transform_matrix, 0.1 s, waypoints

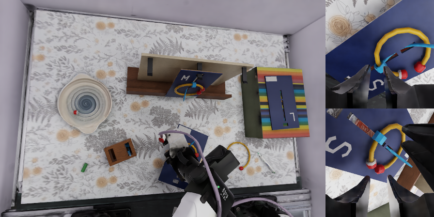R 171 -13 113, 51 38 -77, 68 37 63, 21. L 211 45 110, 23 10 -97, 56 -83 5, 17. Camera 315 218 702, 12 -19 -97, -1 -98 19
right matrix: -0.528 0.678 0.511 0.171 0.846 0.372 0.381 -0.013 0.069 0.634 -0.770 0.113; gripper: 0.021
left matrix: 0.797 0.556 0.235 0.211 0.550 -0.829 0.096 0.045 0.248 0.053 -0.967 0.110; gripper: 0.017

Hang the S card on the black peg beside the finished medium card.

right matrix: -0.518 0.681 0.517 0.169 0.852 0.360 0.380 -0.013 0.072 0.637 -0.767 0.112
left matrix: 0.796 0.558 0.236 0.211 0.550 -0.829 0.104 0.044 0.254 0.047 -0.966 0.110
